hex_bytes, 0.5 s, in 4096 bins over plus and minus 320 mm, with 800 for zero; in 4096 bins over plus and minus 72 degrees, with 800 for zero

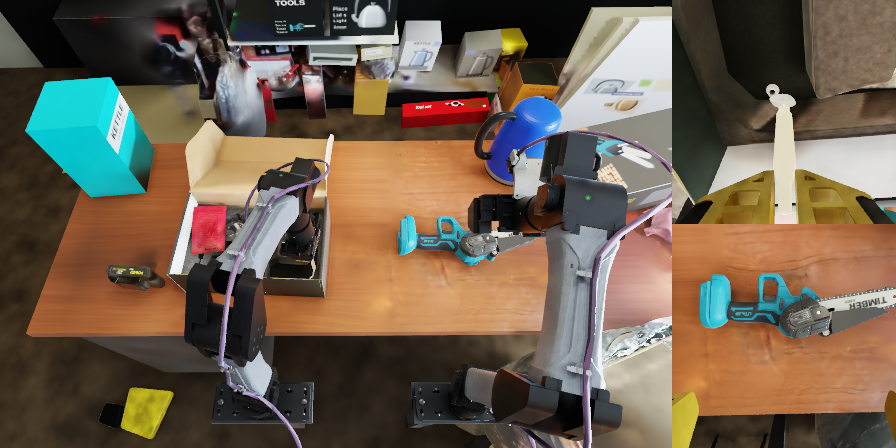R 292 618 358, 0 89 45, 100 2 -2, 93. L -83 792 378, 8 100 -3, 17 1 99, 6. Camera 923, -2 87 49, 100 2 0

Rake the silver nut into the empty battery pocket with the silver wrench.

8008008008008008000007FB7D98067EF8006AAFFF
